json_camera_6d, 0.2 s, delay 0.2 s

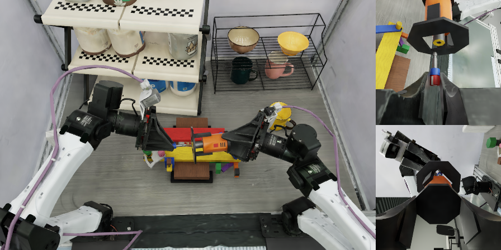R 105 42 748, -92 -33 23, 2 54 84, 58. L -48 48 739, 96 18 20, 9 49 -87, 13. Camera 953, -1 -53 -85
{"right": {"position": [0.105, 0.042, 0.748], "rotation": [0.402, -0.776, 0.485, 0.018, 0.537, 0.844], "gripper": 0.058}, "left": {"position": [-0.048, 0.048, 0.739], "rotation": [0.254, -0.854, -0.454, 0.092, 0.489, -0.867], "gripper": 0.013}}

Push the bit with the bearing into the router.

{"right": {"position": [0.105, 0.042, 0.748], "rotation": [0.404, -0.776, 0.485, 0.020, 0.537, 0.843], "gripper": 0.018}, "left": {"position": [-0.045, 0.051, 0.737], "rotation": [0.263, -0.863, -0.432, 0.089, 0.467, -0.880], "gripper": 0.000}}
